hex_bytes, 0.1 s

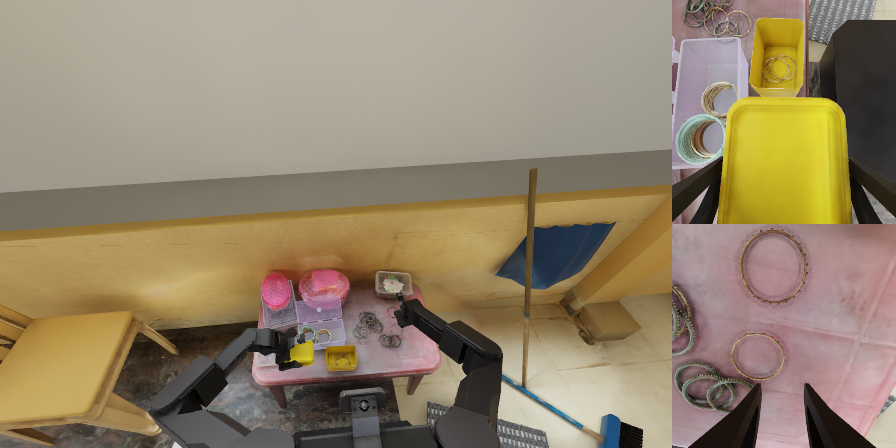R 278 1222 578, -2 100 7, 97 0 25, 32. L -164 1112 411, 58 81 5, 10 -1 -100, 89. Camera 1280, -2 71 70, 100 2 0

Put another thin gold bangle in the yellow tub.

7F67FB85E8047FB7F6A9E80080080080080080085C
